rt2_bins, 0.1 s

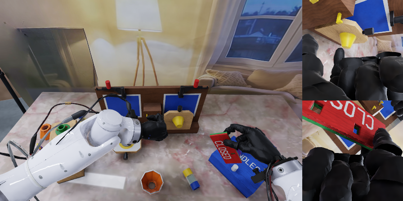R 388 -241 273, 27 96 -12, -96 28 7, 7, tips -7 -140 174, -8 -161 176, -18 -134 104, -4 -136 98, 14 -135 95. L 481 -19 188, 57 2 -82, 5 -100 1, 34, tips 6 130 197, 8 176 185, 1 131 108, 14 131 99, 30 132 94. Camera 84 -9 723, 71 2 -70, 3 -100 0

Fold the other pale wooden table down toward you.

0 128 128 128 128 128 128 255 128 128 128 128 128 128 128 128 128 128 128 128 128 128 128 135 115 138 127 131 128 154 128 128 128 128 128 128 128 128 128 128 128 128 128 128 128
